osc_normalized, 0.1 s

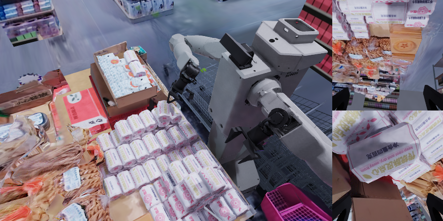R 340 -196 332, 55 -4 -84, 54 78 31, 89. L 285 315 522, 61 -6 -79, -3 99 -11, 89. Camera 694 622 1297, -24 -59 -77, -93 37 1

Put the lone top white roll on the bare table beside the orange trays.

[0.007, 0.010, 0.000, 0.008, 0.053, -0.042, -0.97, 0.000, 0.000, 0.000, 0.000, 0.000, 0.000, -0.98]
